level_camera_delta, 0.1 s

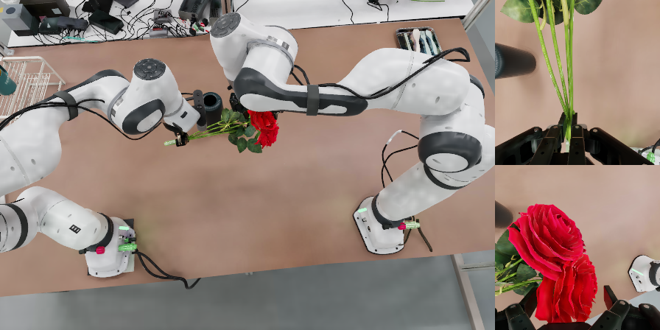R 29 793 480, 24 97 -3, 96 -24 -17, 88. L -224 891 460, 2 100 1, 16 0 -99, 11. Camera 1198, -2 93 38, 100 2 0

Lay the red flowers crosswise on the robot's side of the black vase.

R500500500500500500460 L500500500500500500490
